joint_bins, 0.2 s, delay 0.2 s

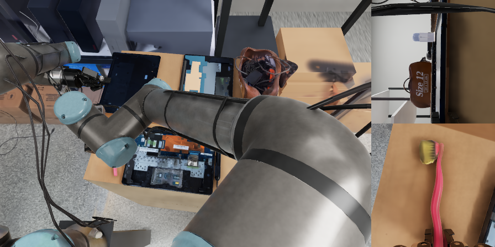R joints 139 -59 99 -129 -89 220, 292 252 18, -3 0 -100, 17 -99 0, 16. L joints 103 -28 72 -48 -162 86, 589 320 2, -9 -100 -2, -1 2 -100, 12. Camera 68 1 762, 41 1 -91, 1 -100 -1

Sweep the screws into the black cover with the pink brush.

128 126 127 131 128 128 100 129 129 126 129 130 128 100
